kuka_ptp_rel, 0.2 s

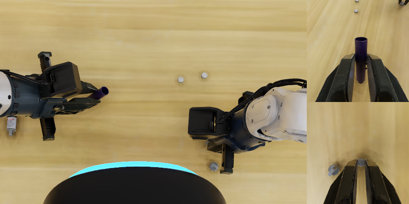R joints -62 -64 98 -24 52 33 16, 198 -90 15, 2 38 -93, 100 -7 -1, 8. L joints -21 58 -44 -10 -30 18 -41, 252 78 54, 21 -75 -62, -97 -25 -3, 13. Camera 0 1 842, 30 -1 -95, 1 -100 1

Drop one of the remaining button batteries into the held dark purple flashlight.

R: PTP_REL {A1 -4.86, A2 -2.11, A3 -2.03, A4 -3.82, A5 4.39, A6 3.98, A7 1.24}
R: GRIP(3.5)
L: PTP_REL {A1 3.97, A2 -2.76, A3 1.82, A4 6.91, A5 -1.07, A6 -11.07, A7 -2.13}
L: GRIP(0.0)
